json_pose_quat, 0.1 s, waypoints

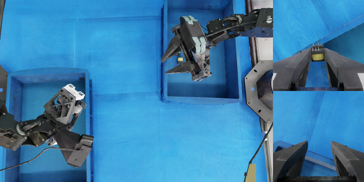R 48 -101 149, -28 72 -63, 94 33 -4, 31. L -68 132 142, 39 -40 -83, -70 46 -55, 14. Camera -163 9 802, 21 -4 -98, 0 -100 4
{"right": {"position": [0.048, -0.101, 0.149], "rotation": [0.359, -0.531, -0.732, -0.232], "gripper": 0.031}, "left": {"position": [-0.068, 0.132, 0.142], "rotation": [0.084, -0.437, 0.851, -0.279], "gripper": 0.014}}

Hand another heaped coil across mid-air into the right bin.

{"right": {"position": [0.042, -0.075, 0.164], "rotation": [0.423, -0.493, -0.715, -0.257]}, "left": {"position": [-0.053, 0.099, 0.166], "rotation": [0.099, -0.364, 0.855, -0.356], "gripper": 0.000}}
